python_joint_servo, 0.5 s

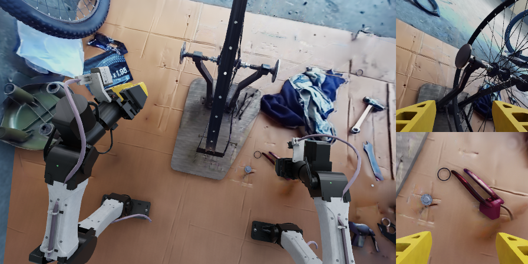R joints 7 71 68 -69 -2 -2, 253 -273 201, 30 8 -95, 17 -98 -2, 54. L joints -5 70 94 -43 16 -33, 341 232 465, 89 -35 -30, -12 -80 58, 48. Camera 107 27 1021, 25 4 -97, 17 -99 0
right.servo_j([0.123, 1.245, 1.189, -1.212, -0.030, -0.040])
right.gripper.move(0.054)
left.servo_j([-0.089, 1.214, 1.645, -0.753, 0.285, -0.571])
left.gripper.move(0.048)

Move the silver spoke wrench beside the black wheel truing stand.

right.servo_j([0.417, 1.317, 0.936, -0.965, 0.035, 0.132])
right.gripper.move(0.053)
left.servo_j([-0.261, 1.456, 1.824, -0.184, 0.540, -1.473])
left.gripper.move(0.047)
